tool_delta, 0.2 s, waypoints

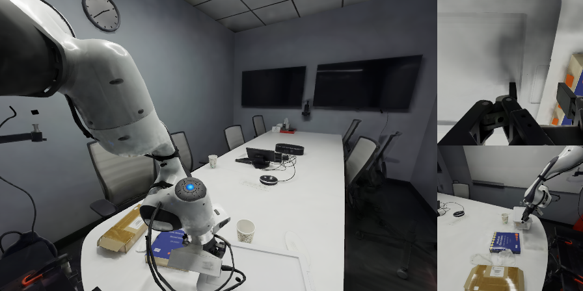R -42 520 475, 7 94 34, -98 -1 22, 50. Camera 649, 0 26 96, 100 1 0

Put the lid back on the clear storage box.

R503496497501500500501
